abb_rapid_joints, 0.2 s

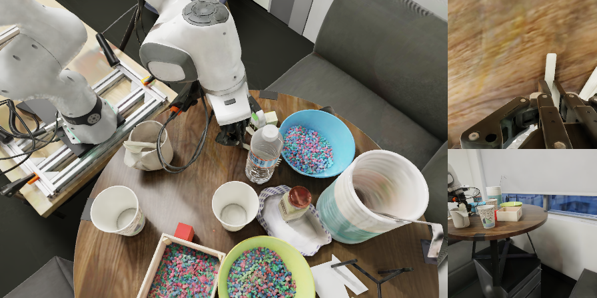R joints 14 -12 10 -145 -4 147 18, 464 192 15, 24 4 -97, -17 98 0, 10. Camera 660 -93 651, -30 34 -89, 74 67 1
MoveAbsJ [13.8,-11.7,9.7,-145.2,-4.4,147.4,17.8], vmax, fine, tool0;
g_MoveTo 9.7;

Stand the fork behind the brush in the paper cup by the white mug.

MoveAbsJ [14.3,-13.9,9.8,-146.2,-3.5,146.2,17.6], vmax, fine, tool0;
g_MoveTo 0.0;
